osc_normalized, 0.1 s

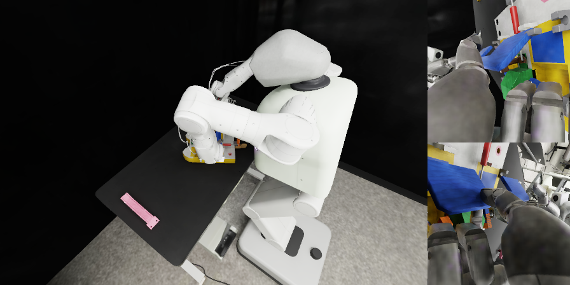R 418 -68 145, -62 20 -76, -77 -35 53, 5, tips -39 -89 191, -39 -100 192, -24 -79 96, -4 -83 91, 16 -88 80. L 349 48 125, -20 -81 -55, 69 28 -67, 92, tips -57 44 199, -58 153 198, -25 76 100, -5 79 94, 14 83 85. Camera -22 656 935, 36 -57 -74, -84 -54 0

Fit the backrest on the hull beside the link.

[0.001, -0.003, -0.014, -0.002, 0.006, 0.000, 1.00, 0.000, 0.000, 0.000, 0.000, 0.000, 0.000, 0.000, 0.000, 0.000, 0.000, 0.000, 0.000, 0.000, 0.000, 0.000, -0.008, -0.005, -0.016, -0.003, -0.001, 0.005, -1.00, 0.000, 0.000, 0.000, 0.000, 0.000, 0.000, 0.000, 0.000, 0.000, 0.000, 0.000, 0.000, 0.000, 0.000, 0.000]
